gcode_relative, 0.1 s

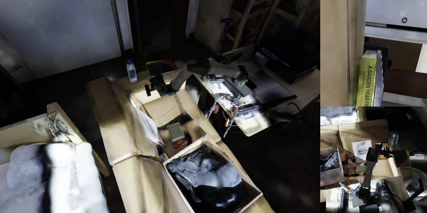R 387 -397 -57, -12 -98 -13, 5 -14 99, 46. Camera 853 442 877, -29 -51 -81, -87 49 0

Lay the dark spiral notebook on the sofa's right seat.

G91 G1 X-9.7 Y0.0 Z-0.3 A-0.2 B0.0 C1.7 S46.3
